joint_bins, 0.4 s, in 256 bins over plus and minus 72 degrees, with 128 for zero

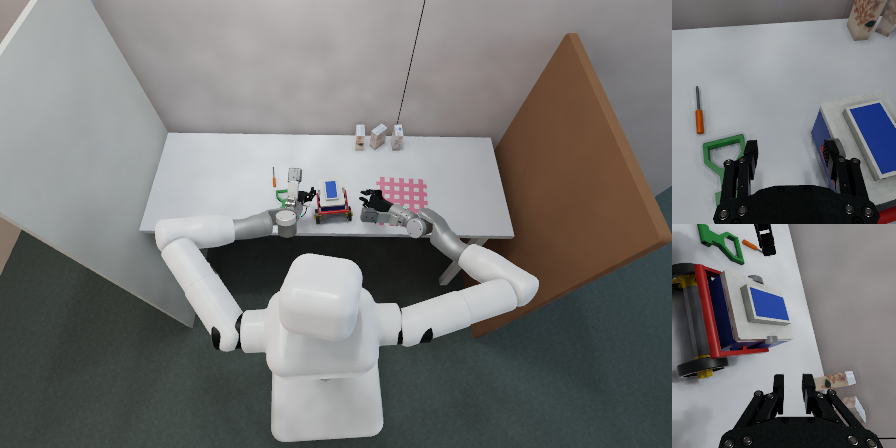R joints 99 75 -121 -112 25 -5 1, 501 -150 155, 68 64 -35, 59 -19 79, 17. L joints -99 35 116 -110 -119 -7 55, 548 67 135, 85 -15 -51, -17 -99 1, 61. Camera -180 -25 1245, 46 -2 -89, -3 -100 1

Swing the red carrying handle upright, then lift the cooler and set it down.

121 123 124 114 111 151 101 59 125 153 139 125 148 132 99 218
